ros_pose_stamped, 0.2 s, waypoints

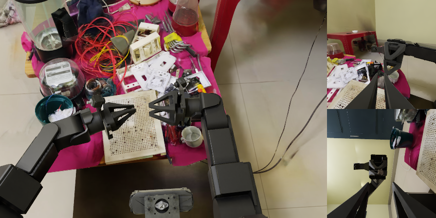R 510 3 188, 0 100 0, 3 0 -100, 43. L 507 66 197, 36 -93 -1, -93 -36 1, 11. Camera -110 10 1094, 56 -3 -83, -6 -100 0
right_pose: {position: {x: 0.5095, y: 0.0033, z: 0.1884}, orientation: {x: -0.706, y: -0.010, z: -0.011, w: 0.708}}
right_gripper: {position: 0.0432}
left_pose: {position: {x: 0.5072, y: 0.0656, z: 0.1971}, orientation: {x: 0.587, y: -0.399, z: 0.579, w: 0.401}}
left_gripper: {position: 0.0114}

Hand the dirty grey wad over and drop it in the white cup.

right_pose: {position: {x: 0.5110, y: 0.0082, z: 0.1797}, orientation: {x: -0.705, y: -0.011, z: 0.014, w: 0.709}}
right_gripper: {position: 0.0439}
left_pose: {position: {x: 0.5077, y: 0.0552, z: 0.1903}, orientation: {x: 0.572, y: -0.415, z: 0.571, w: 0.417}}
left_gripper: {position: 0.0000}
